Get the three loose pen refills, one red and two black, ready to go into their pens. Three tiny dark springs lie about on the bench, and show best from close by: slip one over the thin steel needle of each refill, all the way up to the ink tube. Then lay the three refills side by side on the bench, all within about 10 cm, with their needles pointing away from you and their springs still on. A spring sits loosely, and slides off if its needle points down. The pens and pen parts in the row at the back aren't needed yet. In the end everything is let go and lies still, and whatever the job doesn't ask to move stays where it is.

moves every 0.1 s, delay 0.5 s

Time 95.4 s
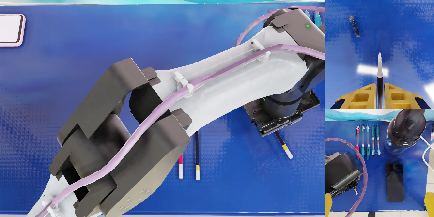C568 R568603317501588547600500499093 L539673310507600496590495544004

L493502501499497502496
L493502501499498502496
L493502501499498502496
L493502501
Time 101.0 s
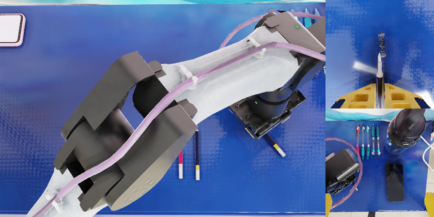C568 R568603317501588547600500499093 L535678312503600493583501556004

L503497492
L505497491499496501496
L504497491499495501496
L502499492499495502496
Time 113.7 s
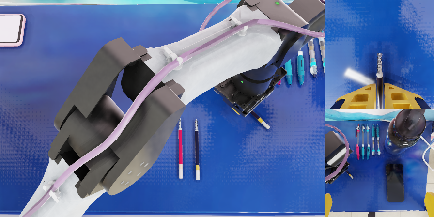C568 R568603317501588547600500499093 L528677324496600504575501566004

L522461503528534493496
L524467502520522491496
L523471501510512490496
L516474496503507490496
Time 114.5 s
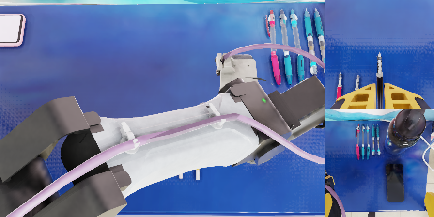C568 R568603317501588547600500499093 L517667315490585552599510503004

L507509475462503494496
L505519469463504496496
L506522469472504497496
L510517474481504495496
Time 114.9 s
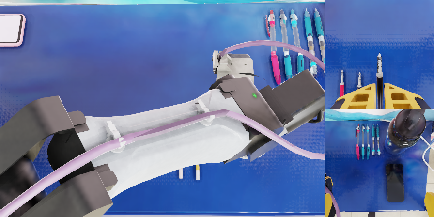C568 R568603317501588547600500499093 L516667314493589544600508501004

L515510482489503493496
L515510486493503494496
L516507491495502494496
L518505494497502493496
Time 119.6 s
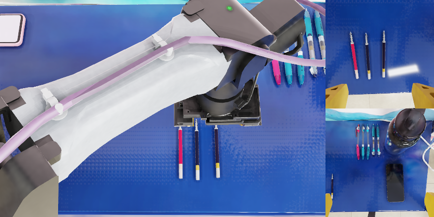C568 R568603317501588547600500499093 L512651307503600503600497498071

L490488496
L492489497
L494491498
L497496499
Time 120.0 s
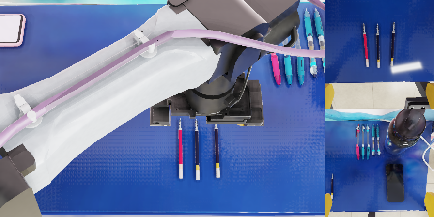C568 R568603317501588547600500499093 L509647304500600500600500498091

hold
hold
hold
hold
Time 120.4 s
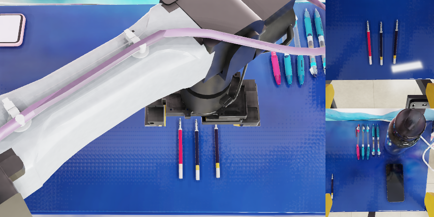C568 R568603317501588547600500499093 L507645303500600500600500498091

hold
hold
hold
hold
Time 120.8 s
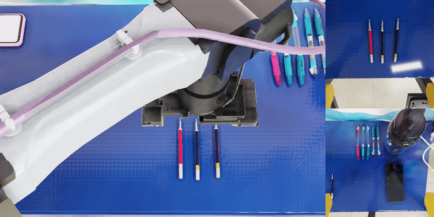C568 R568603317501588547600500499093 L506644303500600500600500498091

hold
hold
hold
hold
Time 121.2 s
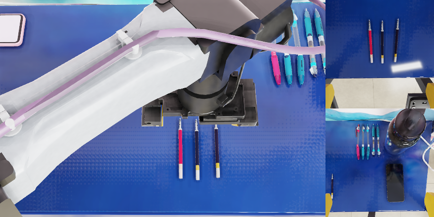C568 R568603317501588547600500499093 L506644303500600500600500498091

hold
hold
hold
hold
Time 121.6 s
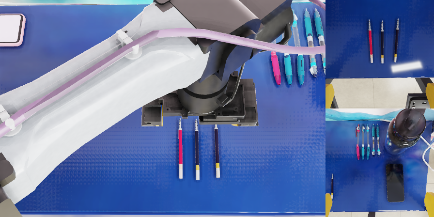C568 R568603317501588547600500499093 L506644303500600500600500498091

done
